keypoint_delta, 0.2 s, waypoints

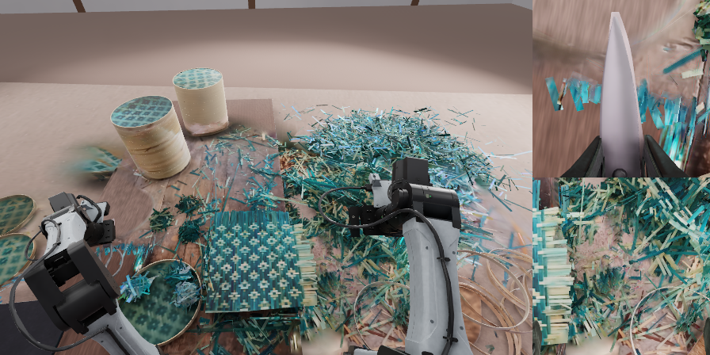R 258 541 362, -3 90 44, 100 2 2, 98. L -524 731 448, -11 91 41, 97 1 24, 26. Camera 847, 0 71 70, 100 1 0

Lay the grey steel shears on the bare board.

L466498523478498496528499510
